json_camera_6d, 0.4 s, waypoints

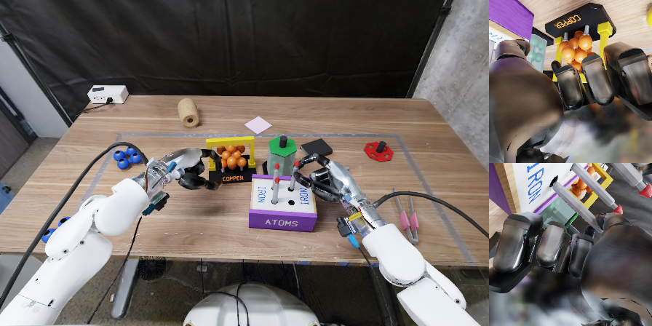R 129 17 639, -91 -16 38, -39 66 -65, 8, tips -17 -151 236, -17 -170 237, -3 -138 146, 20 -138 142, 36 -148 131. L -70 32 677, 65 39 65, -8 -82 57, 38, tips -32 143 230, -32 190 231, -6 148 137, 11 154 131, 27 162 117. Camera 631, -1 -68 -73
{"right": {"position": [0.129, 0.017, 0.639], "rotation": [0.149, 0.738, 0.658, -0.388, 0.656, -0.648], "gripper": 0.008, "thumb": [-0.017, -0.151, 0.236], "index": [-0.017, -0.170, 0.237], "middle": [-0.003, -0.138, 0.146], "ring": [0.020, -0.138, 0.142], "little": [0.036, -0.148, 0.131]}, "left": {"position": [-0.070, 0.032, 0.677], "rotation": [-0.759, 0.421, 0.496, -0.079, -0.816, 0.572], "gripper": 0.038, "thumb": [-0.032, 0.143, 0.230], "index": [-0.032, 0.190, 0.231], "middle": [-0.006, 0.148, 0.137], "ring": [0.011, 0.154, 0.131], "little": [0.027, 0.162, 0.117]}}

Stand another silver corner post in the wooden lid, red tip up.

{"right": {"position": [0.129, 0.025, 0.646], "rotation": [0.150, 0.742, 0.653, -0.388, 0.652, -0.651], "gripper": 0.000, "thumb": [-0.017, -0.151, 0.236], "index": [-0.017, -0.170, 0.237], "middle": [-0.003, -0.138, 0.146], "ring": [0.020, -0.138, 0.142], "little": [0.036, -0.148, 0.131]}, "left": {"position": [-0.070, 0.032, 0.677], "rotation": [-0.760, 0.421, 0.495, -0.079, -0.816, 0.572], "gripper": 0.041, "thumb": [-0.032, 0.143, 0.230], "index": [-0.032, 0.189, 0.231], "middle": [-0.006, 0.148, 0.137], "ring": [0.011, 0.154, 0.130], "little": [0.027, 0.162, 0.117]}}
